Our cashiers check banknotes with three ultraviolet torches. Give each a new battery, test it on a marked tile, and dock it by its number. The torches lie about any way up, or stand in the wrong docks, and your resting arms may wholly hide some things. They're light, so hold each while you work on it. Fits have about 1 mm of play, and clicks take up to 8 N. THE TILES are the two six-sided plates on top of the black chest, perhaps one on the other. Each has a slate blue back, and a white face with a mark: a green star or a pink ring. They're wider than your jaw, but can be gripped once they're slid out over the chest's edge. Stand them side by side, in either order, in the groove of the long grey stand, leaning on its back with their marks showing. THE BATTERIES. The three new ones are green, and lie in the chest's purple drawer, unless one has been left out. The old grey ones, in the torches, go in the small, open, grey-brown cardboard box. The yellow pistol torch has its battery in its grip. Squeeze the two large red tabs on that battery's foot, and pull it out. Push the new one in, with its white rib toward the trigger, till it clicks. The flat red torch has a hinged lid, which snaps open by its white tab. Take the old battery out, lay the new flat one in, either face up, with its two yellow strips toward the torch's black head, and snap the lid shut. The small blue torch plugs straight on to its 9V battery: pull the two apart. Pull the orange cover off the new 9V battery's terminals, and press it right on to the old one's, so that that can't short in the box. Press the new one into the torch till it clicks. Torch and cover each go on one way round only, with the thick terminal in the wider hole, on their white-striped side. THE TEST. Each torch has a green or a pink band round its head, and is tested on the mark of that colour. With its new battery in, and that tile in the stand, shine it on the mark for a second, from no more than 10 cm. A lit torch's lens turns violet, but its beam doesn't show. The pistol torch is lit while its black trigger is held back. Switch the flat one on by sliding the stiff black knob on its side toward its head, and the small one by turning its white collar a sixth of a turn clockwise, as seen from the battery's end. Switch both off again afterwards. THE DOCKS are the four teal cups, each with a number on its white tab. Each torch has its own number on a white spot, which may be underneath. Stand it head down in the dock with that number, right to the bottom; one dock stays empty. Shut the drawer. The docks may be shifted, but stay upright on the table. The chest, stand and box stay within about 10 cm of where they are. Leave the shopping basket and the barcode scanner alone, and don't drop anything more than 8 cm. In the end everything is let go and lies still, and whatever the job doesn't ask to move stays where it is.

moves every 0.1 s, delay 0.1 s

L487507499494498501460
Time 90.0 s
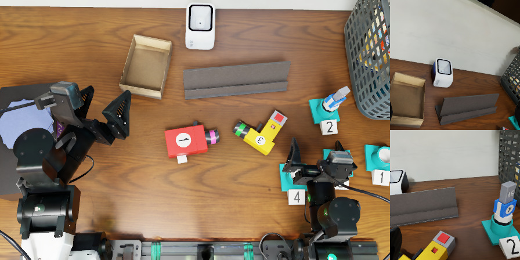C570 R572680307504508600600504496098 L460646321539515591586458470097

L473515498488495501460
L476506499492497502460
L476496500494499503460
L473495499493499504460
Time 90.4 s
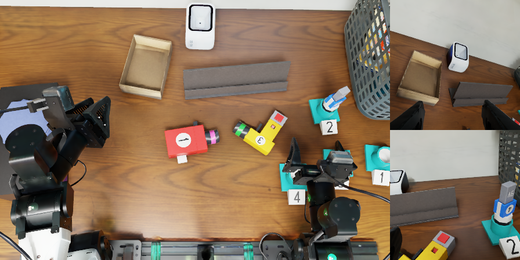C570 R572680307504508600600504496098 L453655320533531589587453485037

L473495500494499504473
L473497500494500505489
L470498500492499505500
L472497501494500505500
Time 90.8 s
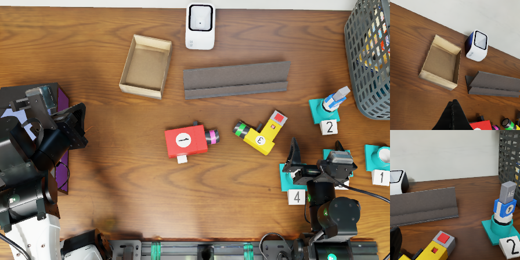C570 R572680307504508600600504496098 L444660318528544585587451497000

L469497503494500506500
L467500502492499506500
L469498503493500506500
L467499503493499507500
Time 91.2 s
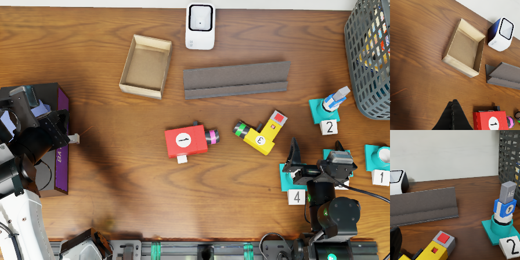C570 R572680307504508600600504496098 L432667317523561576586451512000

L462502503491498507500
L464502503492498508500
L461504503490497508500
L458506501488497508500
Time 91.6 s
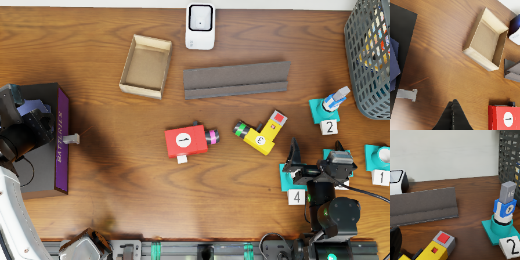C570 R572680307504508600600504496098 L422671316521572567586454522000

L459505502490497508500
L458508501489496508500
L456508500487496508500
L459507501488496508500
